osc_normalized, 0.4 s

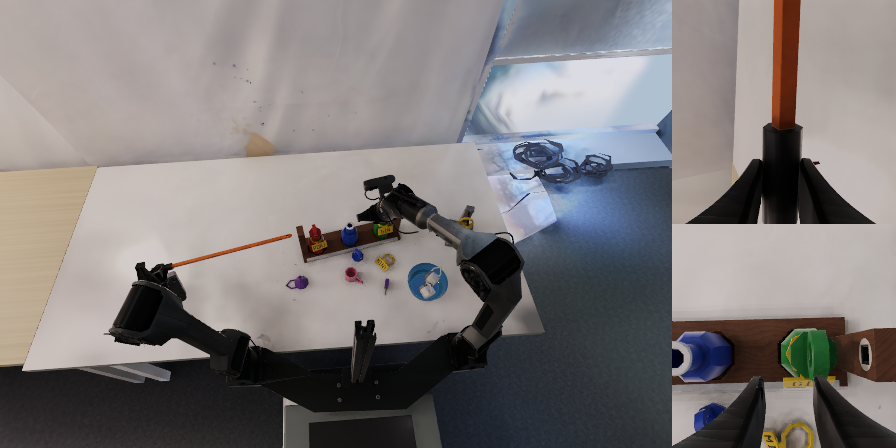R 365 -107 159, 40 6 -91, 19 -98 2, 28. L 250 536 119, 90 8 -43, -43 -10 -90, 20. Camera -183 39 1031, 52 -1 -86, -6 -100 -3

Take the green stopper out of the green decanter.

[0.031, -0.069, -0.019, 0.000, 0.000, 0.000, 0.43, 0.000, 0.000, 0.000, 0.000, 0.000, 0.000, 1.00]
